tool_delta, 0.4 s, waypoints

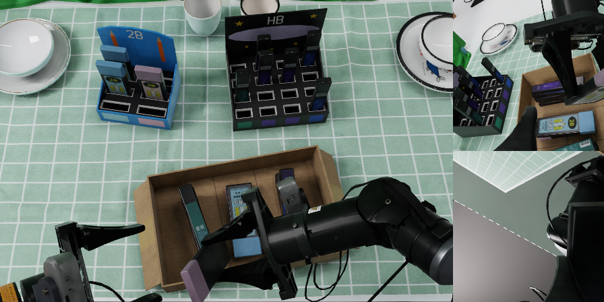R -14 658 133, -89 44 -13, 36 48 -80, 45. L -106 587 108, 84 37 40, 21 46 -86, 78. Camera 851, -1 92 39, 100 1 0

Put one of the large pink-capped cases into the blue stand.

R501481500510497510455 L500501500500500499501
